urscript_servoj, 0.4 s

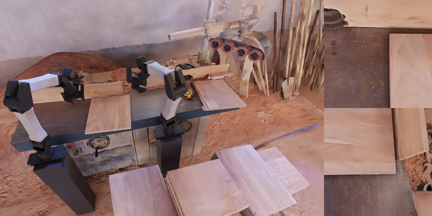R joints 21 75 64 -45 -17 -63, 299 -237 171, 39 45 -80, 92 -12 38, 73. L joints -29 95 73 -43 -6 -22, 317 185 115, 43 -12 -90, -11 -99 8, 73. Camera -708 -130 927, 70 -18 -69, -25 -97 0
servoj([0.3581, 1.3039, 1.1085, -0.7936, -0.2897, -1.1064]) # right
rq_move(4) # right
servoj([-0.5028, 1.6563, 1.2792, -0.7440, -0.1033, -0.3916]) # left
rq_move(2) # left

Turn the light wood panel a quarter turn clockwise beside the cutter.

servoj([0.4822, 1.4187, 1.0954, -0.9093, -0.2869, -1.4032]) # right
servoj([-0.5638, 1.7960, 1.3152, -0.7210, -0.0901, -0.4711]) # left
